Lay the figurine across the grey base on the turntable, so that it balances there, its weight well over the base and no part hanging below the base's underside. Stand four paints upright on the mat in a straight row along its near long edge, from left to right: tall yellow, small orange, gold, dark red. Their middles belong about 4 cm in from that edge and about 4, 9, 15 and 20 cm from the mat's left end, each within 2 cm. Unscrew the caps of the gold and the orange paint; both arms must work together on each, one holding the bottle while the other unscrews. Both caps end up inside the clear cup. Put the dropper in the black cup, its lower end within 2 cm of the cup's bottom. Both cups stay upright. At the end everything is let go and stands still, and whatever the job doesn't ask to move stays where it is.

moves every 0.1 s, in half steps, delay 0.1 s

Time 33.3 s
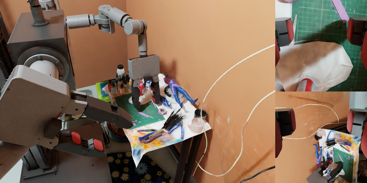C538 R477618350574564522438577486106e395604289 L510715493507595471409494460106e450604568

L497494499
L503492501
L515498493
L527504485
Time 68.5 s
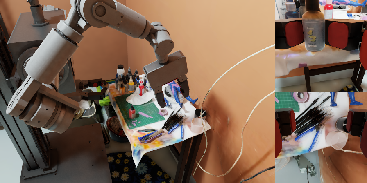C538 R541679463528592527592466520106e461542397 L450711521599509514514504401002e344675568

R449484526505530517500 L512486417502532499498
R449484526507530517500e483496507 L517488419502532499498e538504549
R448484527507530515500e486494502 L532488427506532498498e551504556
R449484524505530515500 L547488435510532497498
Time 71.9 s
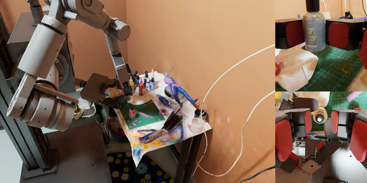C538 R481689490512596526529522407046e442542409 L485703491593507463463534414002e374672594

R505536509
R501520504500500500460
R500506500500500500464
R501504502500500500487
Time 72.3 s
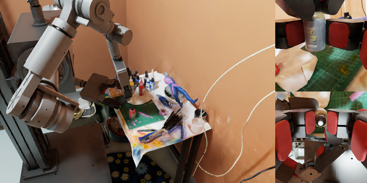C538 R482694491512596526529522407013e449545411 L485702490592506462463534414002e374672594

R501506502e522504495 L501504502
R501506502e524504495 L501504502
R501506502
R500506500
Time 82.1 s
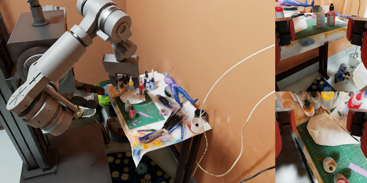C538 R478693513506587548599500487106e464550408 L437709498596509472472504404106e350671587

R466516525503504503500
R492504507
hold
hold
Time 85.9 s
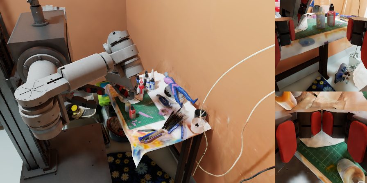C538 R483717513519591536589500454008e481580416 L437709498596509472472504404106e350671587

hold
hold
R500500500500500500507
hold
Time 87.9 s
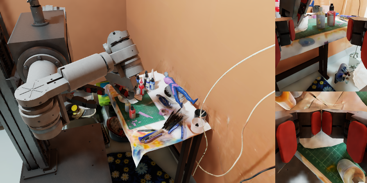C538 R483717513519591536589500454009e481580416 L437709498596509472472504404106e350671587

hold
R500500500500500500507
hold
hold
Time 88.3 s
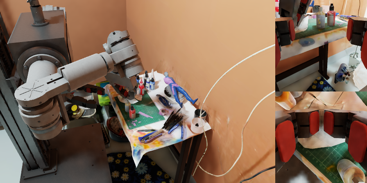C538 R483717513519591536589500454013e481580416 L437709498596509472472504404106e350671587

hold
R500500500500500500507
hold
hold
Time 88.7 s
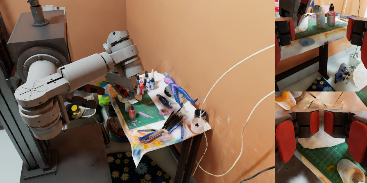C538 R483717513519591536589500454010e481580416 L437709498596509472472504404106e350671587

hold
hold
R500500500500500500507
hold
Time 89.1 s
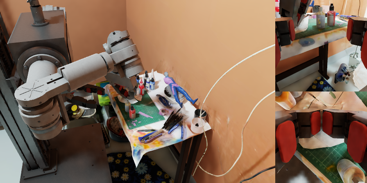C538 R483717513519591536589500454010e481580416 L437709498596509472472504404106e350671587

hold
R500500500500500500507
hold
hold
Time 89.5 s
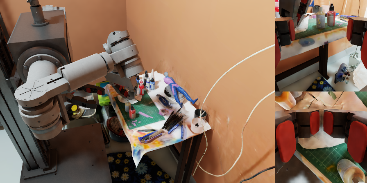C538 R483717513519591536589500454009e481580416 L437709498596509472472504404106e350671587

hold
hold
R500500500500500500507
hold
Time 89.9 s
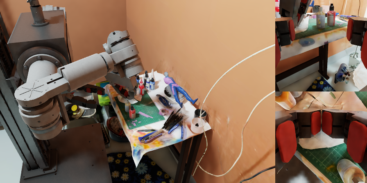C538 R483717513519591536589500454009e481580416 L437709498596509472472504404106e350671587

hold
R500500500500500500507
hold
R500500500500500500507
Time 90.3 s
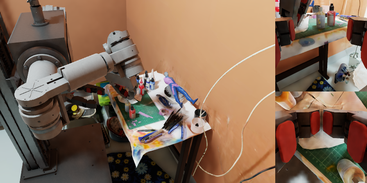C538 R483717513519591536589500454009e481580416 L437709498596509472472504404106e350671587

R500500500500500500505
hold
hold
R500500500500500500505
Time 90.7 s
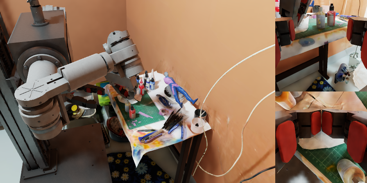C538 R483717513519591536589500454008e481580416 L437709498596509472472504404106e350671587

hold
hold
R506500498500492500507
R513500494500486500500
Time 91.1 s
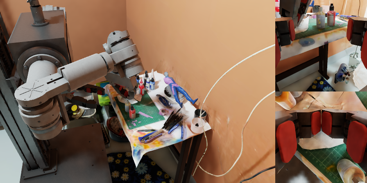C538 R483717513518591537589500455010e482581416 L437709498596509472472504404106e350671587

R520500490500480500500
R524500488500474500507
R522500489500480500500
R519500492501482502500
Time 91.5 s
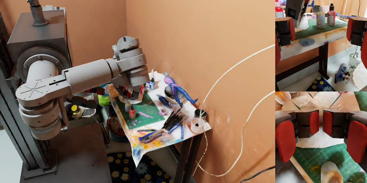C538 R488717511513591539595500469011e490584409 L437709498596509472472504404106e350671587

R519500494501480502507
R518502490500482500507e516508478
R517504493500484500500e509500487
R514502498500486500500
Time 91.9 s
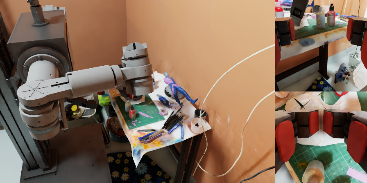C538 R490717510506591541599500484010e495588402 L437709498596509472472504404106e350671587

R514500498500488500500
R513502494498488501500
R511502496500490500507
R508502498500490500500e501496496
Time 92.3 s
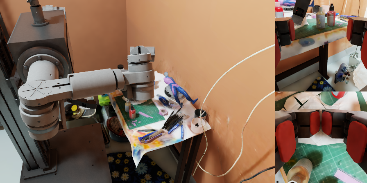C538 R493717509503591541600500494013e497590400 L437709498596509472472504404106e350671587

R510500497500490500500e498490501
R510498499500494500507
R506500500500494500500
R506500498500494500500
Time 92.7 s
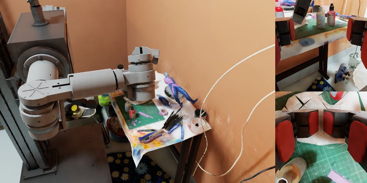C538 R495717509500591541600500500012e497590399 L437709498596509472472504404106e350671587

R506500498501494502500
R506500500500494500507e497492503
R504500501500496500500e492486509
R504500501500496500500
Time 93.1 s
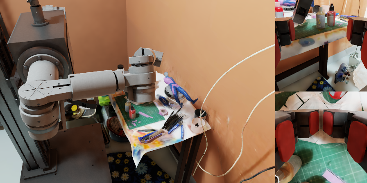C538 R496717509498591541600500504010e498591398 L437709498596509472472504404106e350671587

R504500499500496500507
R504500499500496500500
R506500500500494500500
R506500498500494500507
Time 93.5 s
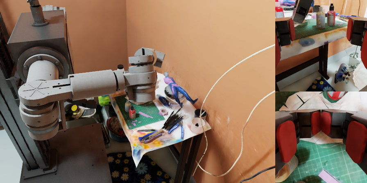C538 R497717509497591541600499508009e498590399 L437709498596509472472504404106e350671587

R504500499e494490506
R504500501500496500507e492488509
R504500501500496500500
R504500499500496500500
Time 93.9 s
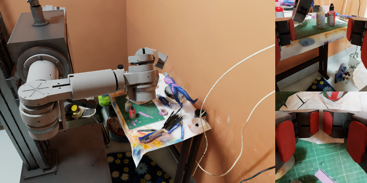C538 R499717509496591541599500511012e497590399 L437709498596509472472504404106e350671587

hold
R500500500498498501507
hold
hold
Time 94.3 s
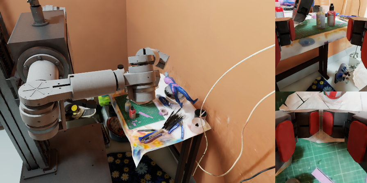C538 R499717508495591541599500512014e497591399 L437709498596509472472504404106e350671587

hold
R500500500500500500507
hold
hold
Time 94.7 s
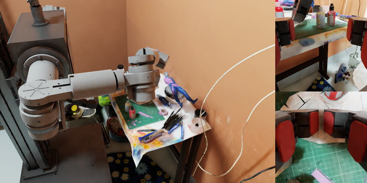C538 R499717509495591541599500512010e497591399 L437709498596509472472504404106e350671587

R500500500500500500505
hold
hold
R500500500500500500506
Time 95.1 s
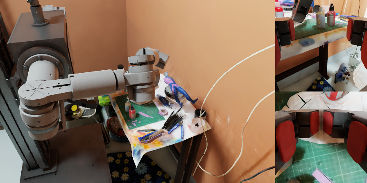C538 R499717509495591541599500513010e497591399 L437709498596509472472504404106e350671587

hold
hold
hold
R500500500500500500507
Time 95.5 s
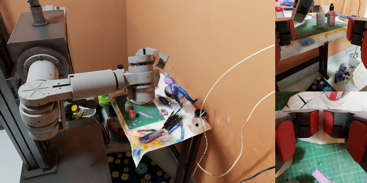C538 R499717509495591541599500513010e497591399 L437709498596509472472504404106e350671587

hold
hold
R500500500500500500507
R500500500500500500507
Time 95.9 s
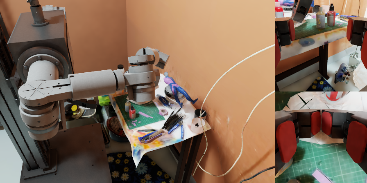C538 R499717509495591541599500513009e497591399 L437709498596509472472504404106e350671587

hold
hold
R500500500500500500507
hold
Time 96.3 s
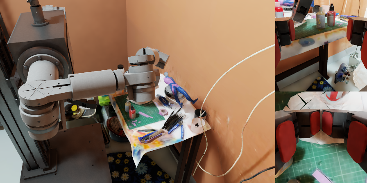C538 R499717509495591541599500513011e497591399 L437709498596509472472504404106e350671587

hold
R500500500500500500506
hold
hold
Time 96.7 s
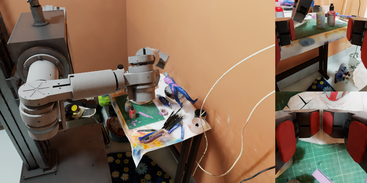C538 R499717509495591541599500513010e497591399 L437709498596509472472504404106e350671587

R500500500500500500507
hold
hold
hold
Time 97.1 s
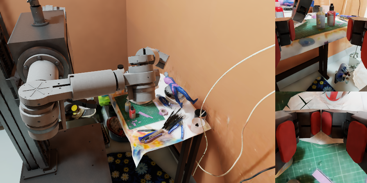C538 R499717509495591541599500513011e497591399 L437709498596509472472504404106e350671587

hold
hold
R500500500500500500507
hold
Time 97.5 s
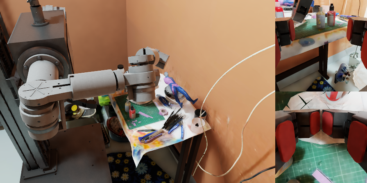C538 R499717509495591541599500513013e497591399 L437709498596509472472504404106e350671587

hold
R500500500500500500507
hold
hold
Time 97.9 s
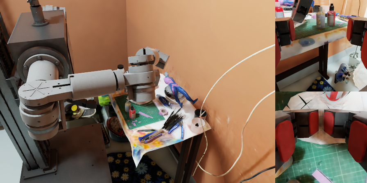C538 R499717509495591541599500513010e497591399 L437709498596509472472504404106e350671587

R500500500500500500507
hold
hold
R500500500500500500507
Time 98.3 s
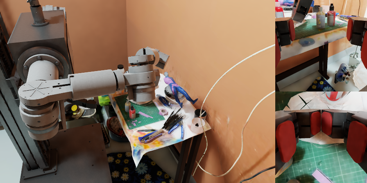C538 R499717509495591541599500513006e497591399 L437709498596509472472504404106e350671587

hold
hold
hold
R500500500500500500507
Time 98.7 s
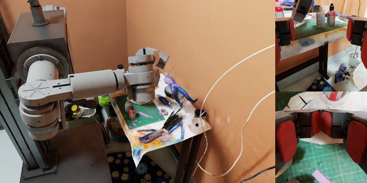C538 R499717509495591541599500513007e497591399 L437709498596509472472504404106e350671587

hold
hold
R500500500500500500506
hold
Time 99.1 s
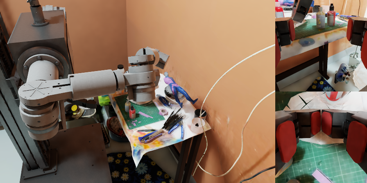C538 R499717509495591541599500513009e497591399 L437709498596509472472504404106e350671587

hold
R498500501500500500507
hold
hold
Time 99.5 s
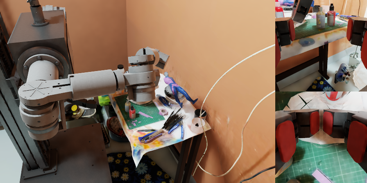C538 R499717509495591541599500513013e497591399 L437709498596509472472504404106e350671587

R502500499500500500506
R500500500500500500505
hold
hold
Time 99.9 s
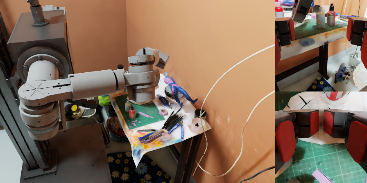C538 R499717509495591541599500513012e497591399 L437709498596509472472504404106e350671587

R501500502500500500507
hold
hold
R500500500500500500507
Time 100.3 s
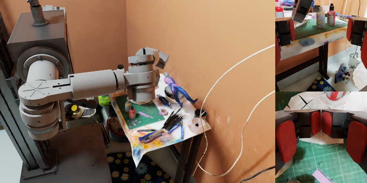C538 R499717509495591541599500513008e497591399 L437709498596509472472504404106e350671587

hold
hold
R500500500500500500505
hold
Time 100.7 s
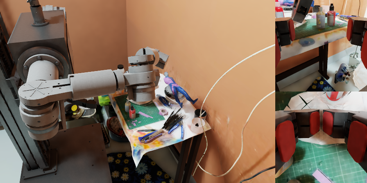C538 R499717509495591541599500513011e497591399 L437709498596509472472504404106e350671587

hold
hold
R500500500500500500507
hold
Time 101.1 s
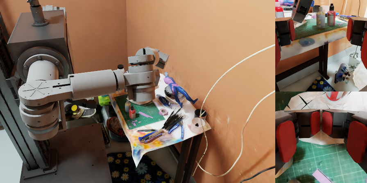C538 R499717509495591541599500513011e497591399 L437709498596509472472504404106e350671587

hold
R500500500500500500507
hold
hold
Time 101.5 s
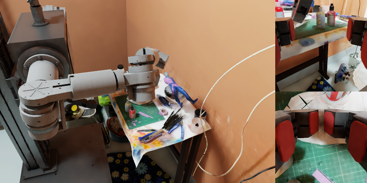C538 R499717509495591541599500513012e497591399 L437709498596509472472504404106e350671587

R500500500500500500507
R500500500500500500507
hold
R500500500500500500505
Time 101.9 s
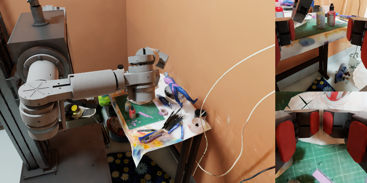C538 R499717509495591541599500513010e497590399 L437709498596509472472504404106e350671587

R500482500
R500464500
R494454502500500500528
R489448504500500500537
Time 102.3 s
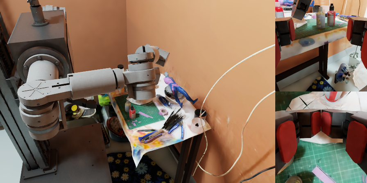C538 R499713508495591540599499513022e497587399 L437709498596509472472504404106e350671587

R480444504500502500505e480442502
R473442508502504499506e474434504
R462454514504508501540
R453466519505514503540
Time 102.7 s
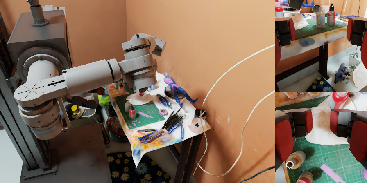C538 R494701510496591542599500510059e493577399 L437709498596509472472504404106e350671587

R450478520507518502535
R448488520507518502521
R448490522507518502505
R446492523507518502500e444450530
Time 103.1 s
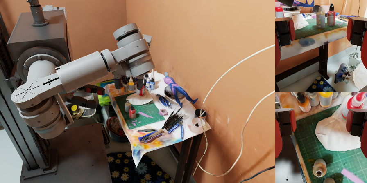C538 R483697514500589546600502497106e487567401 L437709498596509472472504404106e350671587

R446492521507518502500e435450533
R450492520507518502500
R473496513504510499500
R493498504
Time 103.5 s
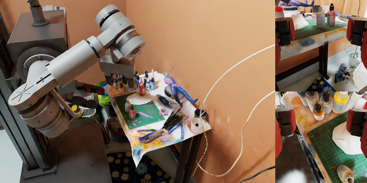C538 R472696518504587550599504485106e475559407 L437709498596509472472504404106e350671587

hold
hold
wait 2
R500510508498504501460
R500522519496506501460
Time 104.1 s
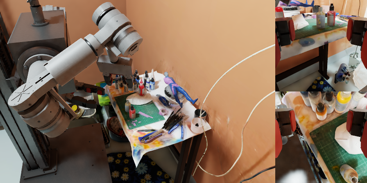C538 R471696518505587549599503484088e473558409 L437709498596509472472504404106e350671587

R498526521496506501479
R496526520496508501483
R497524518498506501510
R498522515
